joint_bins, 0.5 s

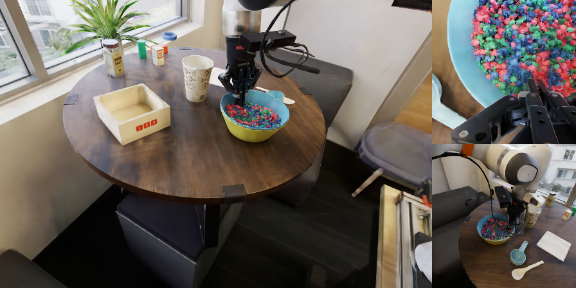R joints -2 25 -1 -88 5 100 20, 621 -9 52, -23 11 -97, 43 90 0, 5. Camera 424 510 392, 32 -66 -67, -85 -52 10

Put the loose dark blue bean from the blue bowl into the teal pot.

128 128 128 129 128 127 129 1
